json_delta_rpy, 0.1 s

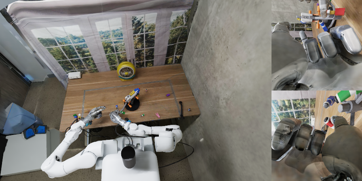R 408 142 132, 87 -1 -49, -24 -88 -42, 13, tips -33 -154 235, -33 -176 236, -11 -149 138, 8 -150 135, 27 -154 126. L 414 226 222, 8 -97 22, 66 -11 -74, 26, tips -53 149 232, -51 183 232, -27 152 133, -6 155 129, 17 164 122. Camera -182 -35 1406, 55 -3 -84, -7 -100 -1

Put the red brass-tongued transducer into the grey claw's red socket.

{"right": {"grip": 0.00}, "left": {"grip": 0.30}}
